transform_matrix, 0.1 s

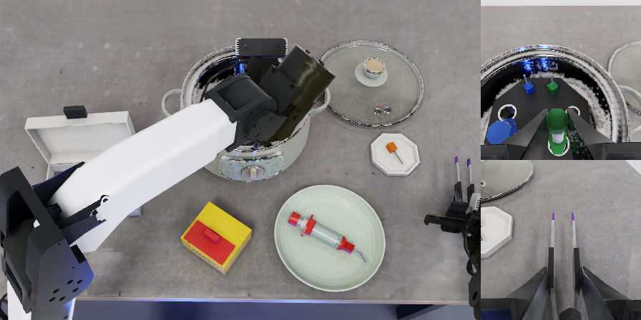R 314 -387 40, 87 -13 -47, -15 -99 0, 28. L 428 -12 203, 77 4 -63, 5 -100 -1, 17. Camera -1 5 754, 47 2 -88, 4 -100 0
right matrix: 0.464 -0.146 0.874 0.314 -0.065 -0.989 -0.131 -0.387 0.883 0.004 -0.469 0.040; gripper: 0.028
left matrix: 0.632 0.045 0.773 0.428 0.024 -0.999 0.039 -0.012 0.774 -0.006 -0.633 0.203; gripper: 0.017

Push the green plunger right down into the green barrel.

right matrix: 0.464 -0.146 0.874 0.314 -0.064 -0.989 -0.131 -0.387 0.883 0.005 -0.469 0.040; gripper: 0.026
left matrix: 0.629 0.039 0.776 0.429 0.020 -0.999 0.035 -0.012 0.777 -0.006 -0.629 0.184; gripper: 0.002
